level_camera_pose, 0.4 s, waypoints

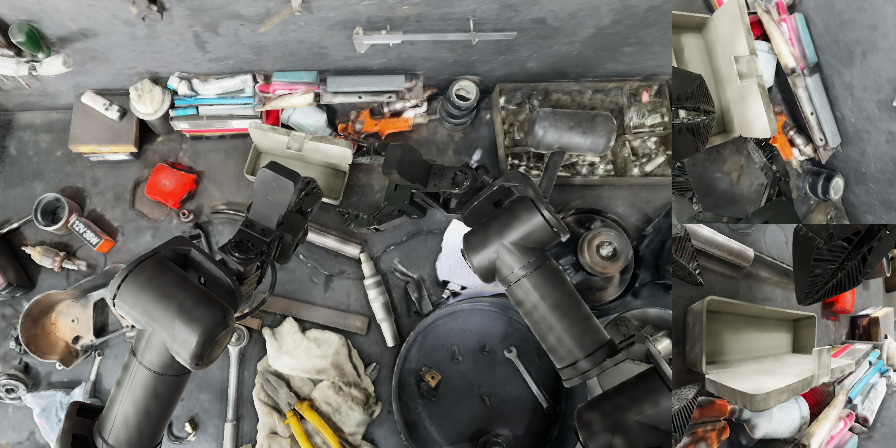R 9 965 284, -76 62 22, 28 -1 96, 87. L -41 874 259, 32 68 66, 89 1 -45, 0. Camera 990, 0 98 22, 100 0 0
R502741321424562522528499596087 L490719315532568566589501455000

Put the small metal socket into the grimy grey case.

R515730316424562522528500596087 L474717310539587530550507414000
